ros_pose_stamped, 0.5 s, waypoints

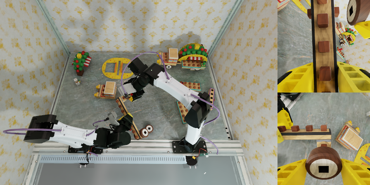R 240 52 222, -5 54 -84, 83 49 27, 51. L 142 59 146, 90 -35 -27, 3 -57 82, 31. Camera -165 3 954, 49 -1 -87, 0 -100 1
right_pose: {position: {x: 0.2396, y: 0.0523, z: 0.2217}, orientation: {x: -0.443, y: -0.851, z: -0.237, w: 0.154}}
right_gripper: {position: 0.0507}
left_pose: {position: {x: 0.1421, y: 0.0592, z: 0.1455}, orientation: {x: 0.753, y: 0.257, z: 0.464, w: 0.389}}
left_gripper: {position: 0.0311}

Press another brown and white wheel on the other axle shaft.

right_pose: {position: {x: 0.2376, y: 0.0563, z: 0.2157}, orientation: {x: -0.404, y: -0.869, z: -0.252, w: 0.136}}
right_gripper: {position: 0.0091}
left_pose: {position: {x: 0.1412, y: 0.0588, z: 0.1464}, orientation: {x: 0.753, y: 0.258, z: 0.462, w: 0.390}}
left_gripper: {position: 0.0000}
